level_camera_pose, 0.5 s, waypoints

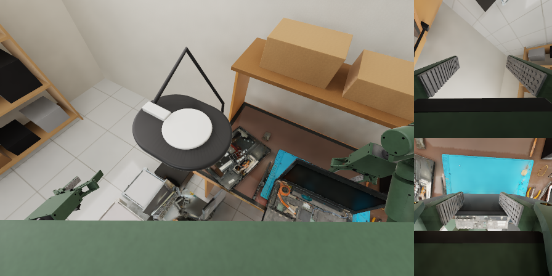R 498 627 252, 7 99 12, 88 0 -47, 69. L -433 636 258, 1 54 84, -96 25 -15, 85. Base. Camera 866, 0 83 56, 100 -1 0
R625657313507599512588500453069 L392659315501554584404525485085 B500500500

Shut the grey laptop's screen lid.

R622660309505599509588500453070 L392659315501553585404525485085
